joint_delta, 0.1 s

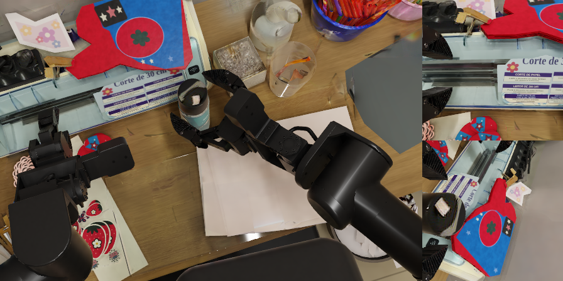R joints 13 -22 26 -126 -10 37 2, 406 -19 179, 72 51 -47, 58 -81 0, 89. L joints -29 57 -72 -130 -32 70 -29, 435 228 153, 64 0 -77, -77 1 -64, 40. Camera 150 23 1172, 16 -5 -98, -31 -95 0

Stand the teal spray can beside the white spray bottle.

R496500505516500487499499 L500500500500500500500499
